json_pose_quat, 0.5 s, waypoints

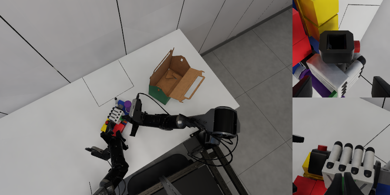R 292 22 169, 60 66 -45, 74 -67 0, 0. L 267 98 149, 81 -19 -56, 59 35 73, 58. Camera 79 19 1038, 27 -16 -95, -51 -86 0
{"right": {"position": [0.292, 0.022, 0.169], "rotation": [0.213, -0.778, -0.345, -0.481], "gripper": 0.000}, "left": {"position": [0.267, 0.098, 0.149], "rotation": [0.425, 0.537, 0.703, 0.193], "gripper": 0.058}}

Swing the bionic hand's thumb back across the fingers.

{"right": {"position": [0.293, 0.021, 0.169], "rotation": [0.213, -0.778, -0.348, -0.477]}, "left": {"position": [0.293, 0.083, 0.194], "rotation": [0.451, 0.669, 0.555, 0.204], "gripper": 0.048}}
